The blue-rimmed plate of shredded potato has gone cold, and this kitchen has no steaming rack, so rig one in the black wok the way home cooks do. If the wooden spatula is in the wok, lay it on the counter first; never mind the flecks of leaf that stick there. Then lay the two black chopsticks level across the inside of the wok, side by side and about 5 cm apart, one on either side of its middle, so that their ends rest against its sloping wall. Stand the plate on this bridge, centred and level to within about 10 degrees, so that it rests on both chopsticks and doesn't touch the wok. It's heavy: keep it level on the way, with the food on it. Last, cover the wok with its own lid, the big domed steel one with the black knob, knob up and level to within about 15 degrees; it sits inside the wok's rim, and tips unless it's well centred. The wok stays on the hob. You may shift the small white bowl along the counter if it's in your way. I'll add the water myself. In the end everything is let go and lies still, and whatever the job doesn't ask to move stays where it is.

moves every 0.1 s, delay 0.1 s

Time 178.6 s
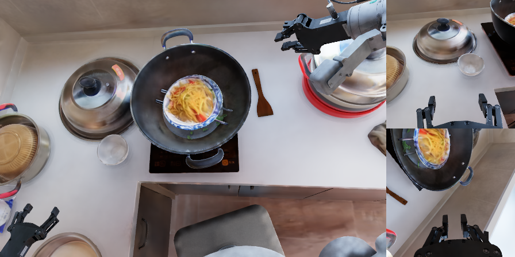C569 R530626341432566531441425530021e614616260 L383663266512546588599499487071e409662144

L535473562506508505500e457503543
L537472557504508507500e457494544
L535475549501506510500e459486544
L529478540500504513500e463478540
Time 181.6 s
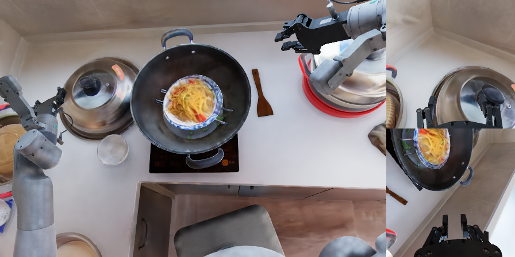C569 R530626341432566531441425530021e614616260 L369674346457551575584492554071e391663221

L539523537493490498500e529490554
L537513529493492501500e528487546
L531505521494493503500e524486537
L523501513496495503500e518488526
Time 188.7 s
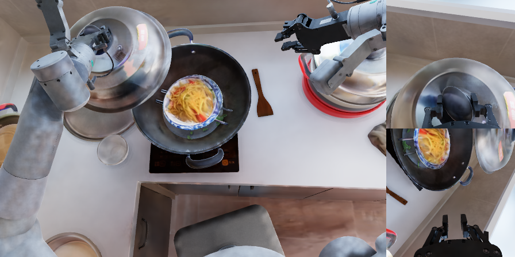C569 R530626341432566531441425530021e614616260 L437625357490552585599496514045e396621246

L614516452496522503490e513463505
L580524454495516504490e511470503
L544519469496508504490e508481501
L516508487498503503490e504492501
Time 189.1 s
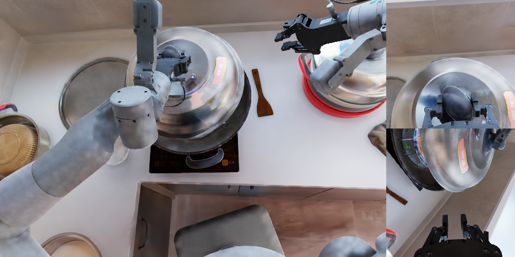C569 R530626341432566531441425530021e614616260 L473632340508558581600499491045e399610248

L502501498
hold
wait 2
L499506501
L499512502
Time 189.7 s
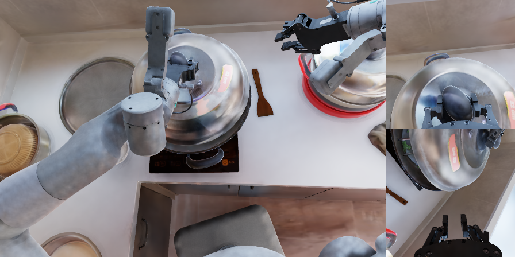C569 R530626341432566531441425530021e614616260 L473633339507558581600501491045e400609248

L499517502
L499516501
L499514500
L500513500
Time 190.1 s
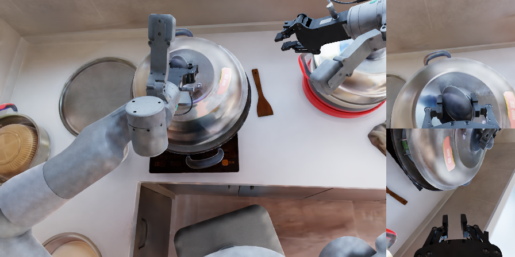C569 R530626341432566531441425530021e614616260 L473638340507558581600501491045e400611248

L500512501e498499498
L500507500e498496497
L499505500
L500507500
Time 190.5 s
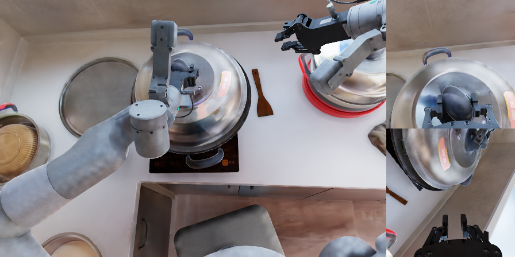C569 R530626341432566531441425530021e614616260 L473642340507558581600501491045e399611248

L500509499
L500508499
L500505500
L501505500
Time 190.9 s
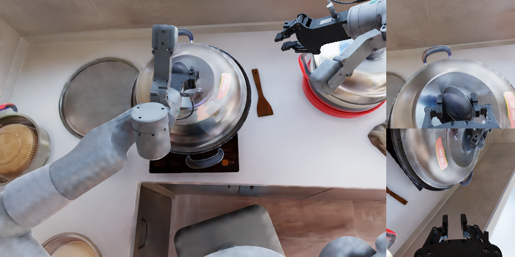C569 R530626341432566531441425530021e614616260 L472644340507558581600501491045e399612248

L501506500
L501507499
L501506499
L501505499e499497498
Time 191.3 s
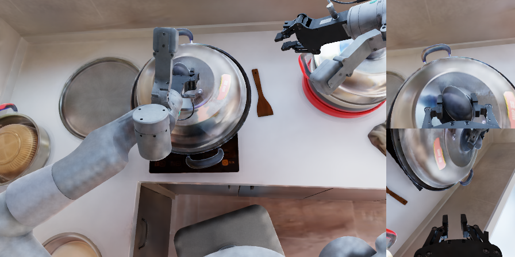C569 R530626341432566531441425530021e614616260 L473647340507558581600501491045e399613248

L500504500e499496498
L500503499
L500503499
L500504500
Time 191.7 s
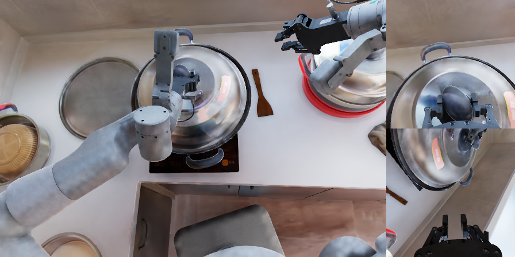C569 R530626341432566531441425530021e614616260 L473648340507558581600501491045e399612248

L500504500
L500505500
L500504500
L501505499
